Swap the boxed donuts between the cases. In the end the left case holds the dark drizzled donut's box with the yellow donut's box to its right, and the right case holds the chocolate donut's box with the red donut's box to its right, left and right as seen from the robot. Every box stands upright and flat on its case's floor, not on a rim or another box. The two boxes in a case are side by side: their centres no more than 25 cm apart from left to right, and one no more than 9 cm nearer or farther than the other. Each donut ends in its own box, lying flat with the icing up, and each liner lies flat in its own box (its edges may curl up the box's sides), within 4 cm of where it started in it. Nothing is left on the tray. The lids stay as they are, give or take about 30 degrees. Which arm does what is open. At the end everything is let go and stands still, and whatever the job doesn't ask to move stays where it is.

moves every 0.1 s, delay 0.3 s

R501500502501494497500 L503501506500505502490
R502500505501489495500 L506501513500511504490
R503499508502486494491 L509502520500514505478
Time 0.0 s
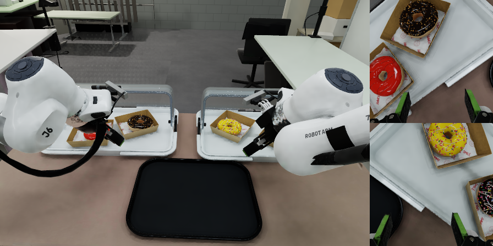C534 R552617391480585549581486557084e598506269 L441615398518585550582515445084e393506275

R503499509502484493491 L509502522500516506487
R503500508502484493488 L509502521500516506475
R503500509502484493500 L509501521500516505486
R503499509502484493492 L510501520500516505474
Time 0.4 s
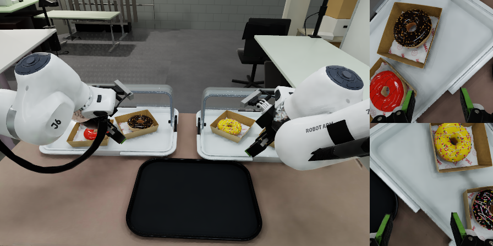C534 R553617393479585547566477572074e600506271 L445616404521586547568522430061e394507281

R503499508501484493500 L510502520500516506483
R503499508502484493492 L508501519500515505477
R502499509502484493495 L507501518500513504484
R502500509502484493491 L504500510500507502492
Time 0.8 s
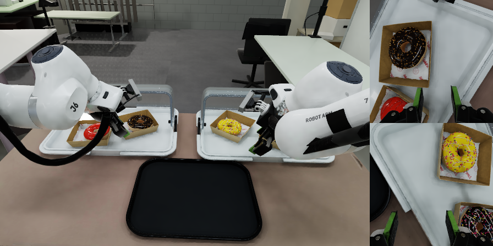C534 R555617396477587544543468584065e601506275 L449617412523588542547527416039e398508290

R503499509502484493495 L502500503
R504499509502484493492
R503500508502484493500
R503499509501484493491
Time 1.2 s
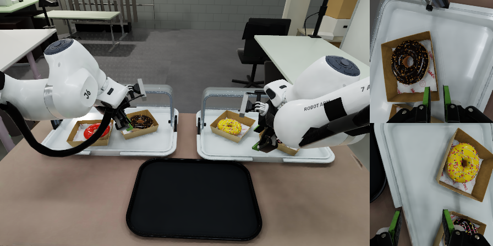C534 R556616400476588542518462591055e602506278 L451617417525589539536529411023e401509294

R503499508501484493495
R503499508502484493491
R503500508502483493500
R503500509502483493491
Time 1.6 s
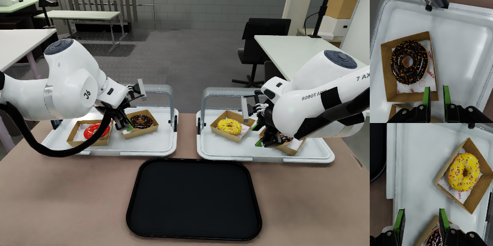C534 R557616403477590538490459591046e601506281 L450617417525589539536529411023e401509294

R503498510502484493500
R502499508502484493492
R503500507502485493500
R502500506501491496500
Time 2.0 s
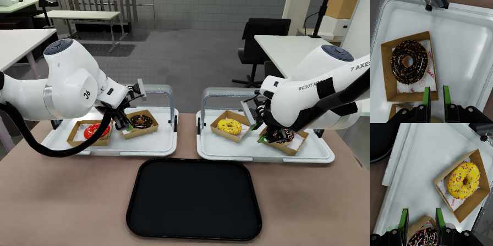C534 R559616406477591535463459583036e600507283 L450617416525589539536529411023e401509294

R502499505501491496495
R502499506501488495495
R503499506501491496500
R502500506501491496500
